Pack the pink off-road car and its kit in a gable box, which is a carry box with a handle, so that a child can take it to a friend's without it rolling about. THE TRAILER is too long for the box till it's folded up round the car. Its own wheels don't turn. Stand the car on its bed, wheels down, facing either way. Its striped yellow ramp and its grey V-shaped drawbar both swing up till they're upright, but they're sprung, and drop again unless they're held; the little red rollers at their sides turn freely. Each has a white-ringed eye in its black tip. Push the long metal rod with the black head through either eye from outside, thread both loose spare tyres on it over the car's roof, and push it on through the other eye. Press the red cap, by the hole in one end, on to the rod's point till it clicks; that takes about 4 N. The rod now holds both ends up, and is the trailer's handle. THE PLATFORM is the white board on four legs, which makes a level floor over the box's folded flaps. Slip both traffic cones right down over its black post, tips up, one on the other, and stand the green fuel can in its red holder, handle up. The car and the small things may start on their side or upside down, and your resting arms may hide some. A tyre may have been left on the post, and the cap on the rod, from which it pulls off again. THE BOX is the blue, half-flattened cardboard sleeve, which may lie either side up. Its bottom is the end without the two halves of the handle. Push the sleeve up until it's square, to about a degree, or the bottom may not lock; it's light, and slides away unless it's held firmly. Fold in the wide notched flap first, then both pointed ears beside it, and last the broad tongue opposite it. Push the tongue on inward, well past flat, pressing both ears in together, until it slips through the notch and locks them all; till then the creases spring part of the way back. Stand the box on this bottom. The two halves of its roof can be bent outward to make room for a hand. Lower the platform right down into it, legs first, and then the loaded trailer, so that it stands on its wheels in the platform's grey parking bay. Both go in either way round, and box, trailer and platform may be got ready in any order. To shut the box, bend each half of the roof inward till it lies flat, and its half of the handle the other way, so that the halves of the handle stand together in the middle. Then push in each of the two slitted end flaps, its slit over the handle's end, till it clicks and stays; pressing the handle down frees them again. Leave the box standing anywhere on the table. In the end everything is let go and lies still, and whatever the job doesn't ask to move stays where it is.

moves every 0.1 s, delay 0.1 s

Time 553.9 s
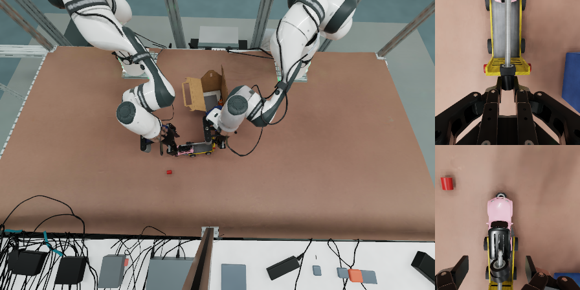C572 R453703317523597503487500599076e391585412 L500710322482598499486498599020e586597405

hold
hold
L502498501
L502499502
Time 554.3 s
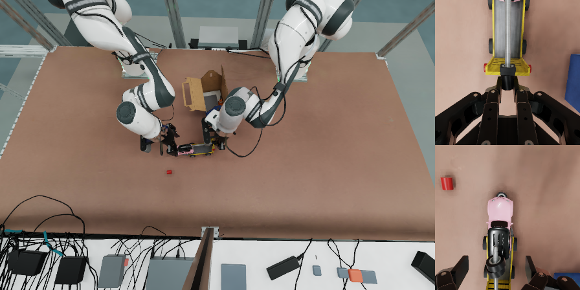C572 R453703317523597503487500599076e391585412 L500711321483599498485499599020e585598405

L502499502
L502499502
L502499502
L502499502
L502499502
L502499502
L502499502
L502499502
L502499502
L502499502
L502499502
R500513499501500493500 L502499502
R500526499502501486500 L501499502
R501537498502501486500
R500544495500500489500
R503536493499500493500
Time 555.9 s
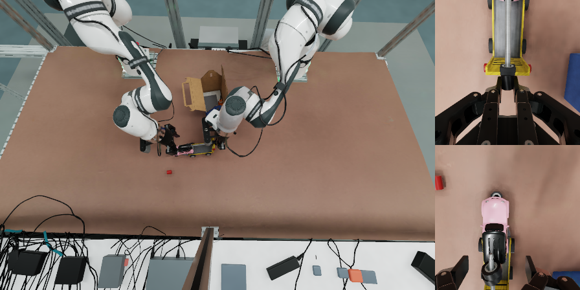C572 R451708319530595505488499599076e389586410 L500710321483599498485499599020e585598405

R508532493499499495500
R510528493499499496500
R510525492499499495500
R509521491499500495500
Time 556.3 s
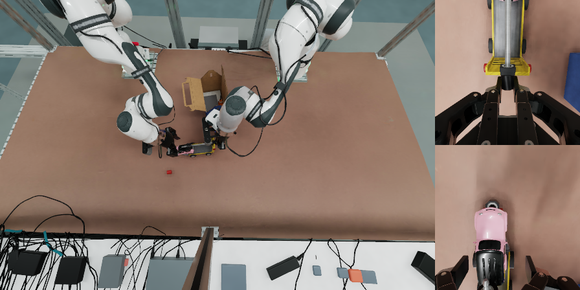C572 R451717319531595505488499599076e390589407 L500711322483599498485499599020e585598405

R508520490499500495500
R508518489499500496500
R508517489499499496500
R508514489499499495500
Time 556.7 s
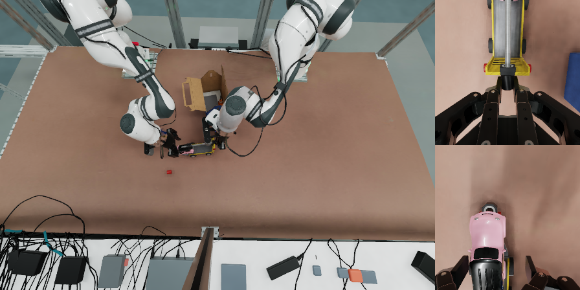C572 R451721320531595505488499599076e390591406 L500711322483599498485499599020e585598405

R509511488498499495494
R509509487498500495494
R508507487499500495494
R508507488499500495500
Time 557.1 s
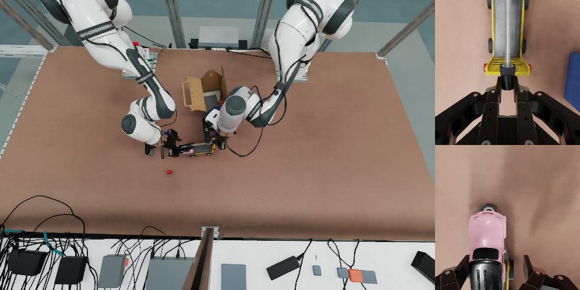C572 R451722320531595505488499599070e391592405 L500711322483599498485499599020e585598405

R508507489499500495500
R506507490499499496500
R505506492
R503503495
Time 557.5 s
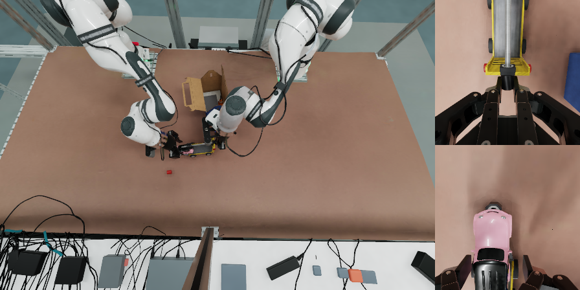C572 R452724318534594504488500599070e391593404 L500711322483599498485499599020e585598405

R502500498
R501498500
R500497502500500500494
R499498502500500501494
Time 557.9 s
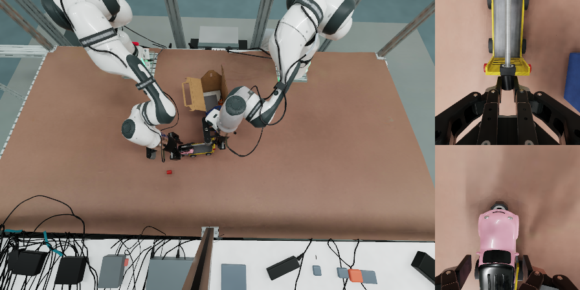C572 R453725316535593504487501599070e391595402 L500711322483599498485499599020e585598405

R499498502500500501494
R499498502
R499498502
R499498502
R499498502
R499498502
R499498502
R498498502
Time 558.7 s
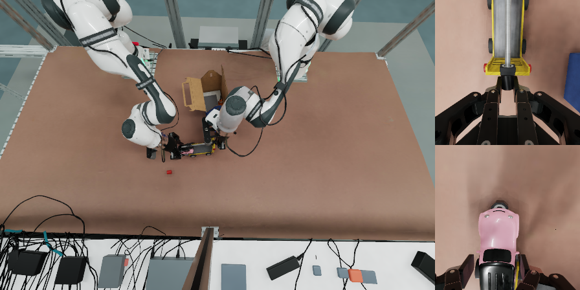C572 R454724316535593504487501599064e391595402 L500711322483599499485499599020e585598405

R497499502500500501494
R497500502500501501494
R496501502501501501494
R496501503
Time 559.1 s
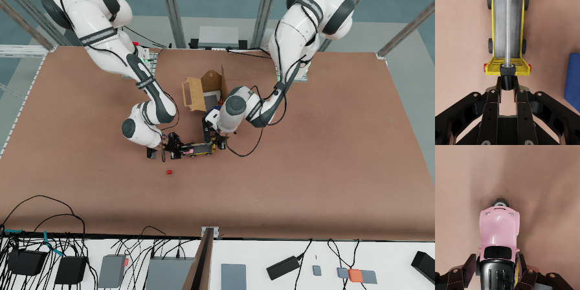C572 R454724316536593504487501599059e391595403 L500711322483599498485499599020e585598405

R497501502
R498500502
hold
hold
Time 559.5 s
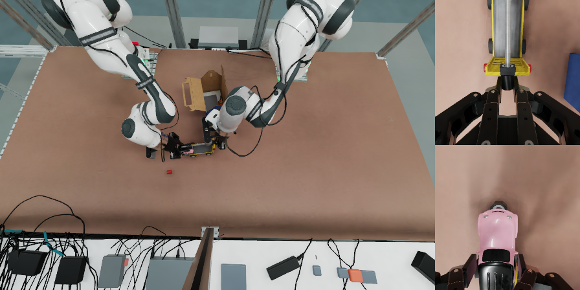C572 R453724317535594504488500599058e391595403 L500711322483599498485499599020e585598405

hold
hold
R499500501500499500460
R499500501500499500460
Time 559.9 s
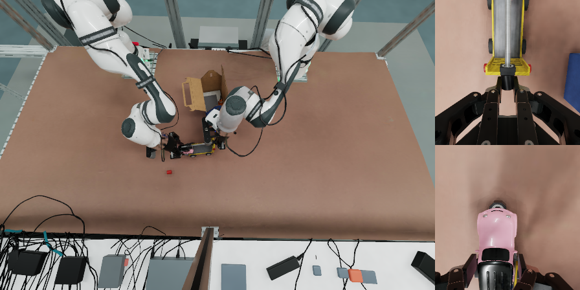C572 R453724317535594504488500599058e391594403 L500711322483599498485499599020e585598405

R500500500500499500460
R500500500500499500460
R500500500500499500460
R500500500500499500460
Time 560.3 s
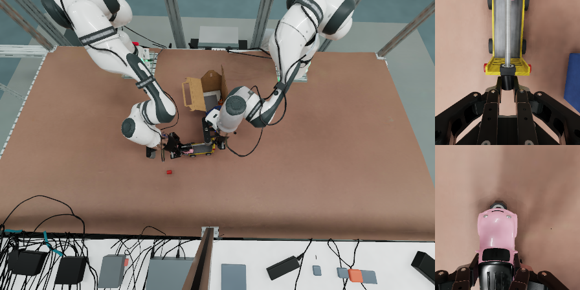C572 R453724317535594504488500599046e391594403 L500710322483599498485499599020e585598405

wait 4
R501499500500500502490
R501498500500501504490
R502497500499502505490
R503496500499502506490
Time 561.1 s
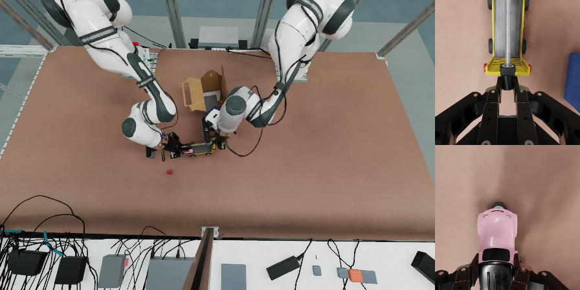C572 R453724317533594504487500599046e391594403 L500710322483599498485499599020e585598405

R504495499499503506490
R504494499499503506490
R504495498500503504490
R503497498500502502490
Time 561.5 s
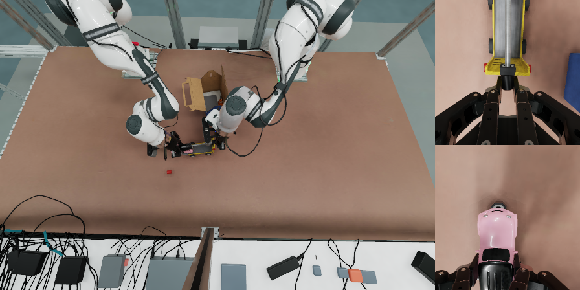C572 R453723318527596503488501599046e394593405 L500711321483599498485499599020e585598405

R502498496
R502498495
R502498495
R503498495
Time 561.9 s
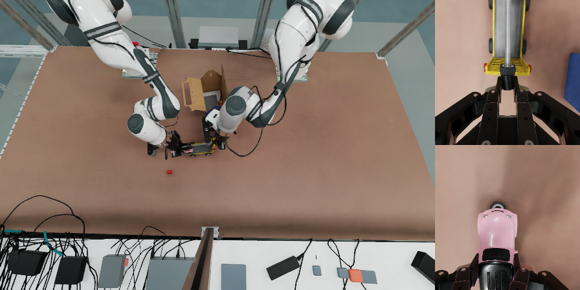C572 R453723318526597503489500599046e394593406 L500711322483599498485499599020e585598405

R503498496
R503500497
R502501498
R501502499
